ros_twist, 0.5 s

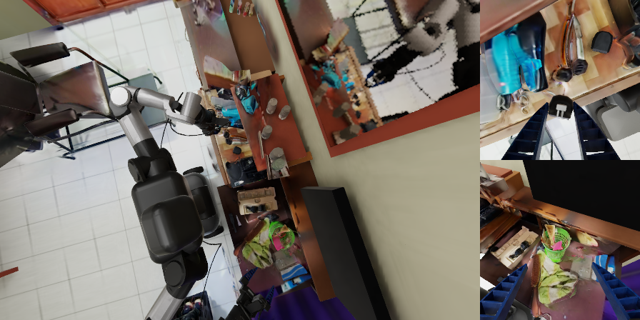R 240 -420 337, 74 30 -60, 37 -93 0, 102. L 283 331 256, 25 -13 -96, -45 -89 0, 38. Camera 300 3 1360, 3 11 -99, 93 -36 -1

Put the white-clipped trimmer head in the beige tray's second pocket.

right_twist: {linear: {x: 0.000, y: 0.000, z: 0.000}, angular: {x: 0.00, y: 0.00, z: 0.00}}
right_gripper: {position: 0.102}
left_twist: {linear: {x: 0.010, y: -0.009, z: -0.001}, angular: {x: -0.07, y: -0.01, z: 0.00}}
left_gripper: {position: 0.000}
